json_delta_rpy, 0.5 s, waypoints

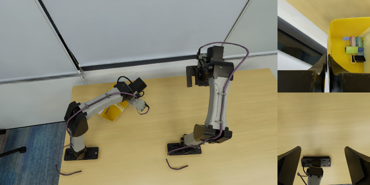R 268 -354 325, 48 -1 -88, 0 -100 1, 87. L 325 22 171, 45 -2 -89, -66 67 -35, 4. Camera -153 -41 998, 50 -1 -87, -4 -100 -1

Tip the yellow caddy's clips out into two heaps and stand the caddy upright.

{"left": {"position": {"x": -2.1, "y": 8.0, "z": -14.5}, "rotation": {"roll": 5.3, "pitch": 1.5, "yaw": -0.7}, "grip": 0.00}}
